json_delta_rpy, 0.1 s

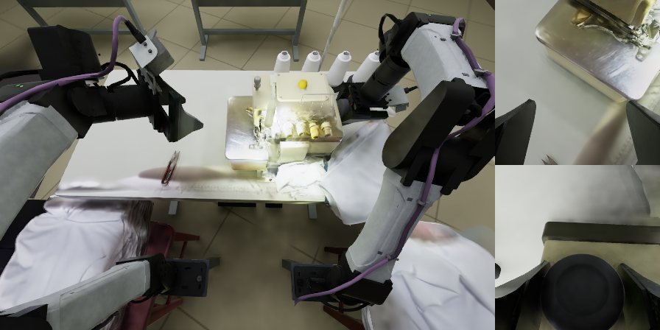R 454 -264 82, 3 8 -100, -100 -3 -3, 64. L 353 146 211, 52 -74 -43, -81 -59 3, 87. Camera 68 -3 554, 41 3 -91, 3 -100 -2

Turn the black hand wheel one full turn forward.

{"right": {"grip": 0.27}, "left": {"grip": 1.00}}
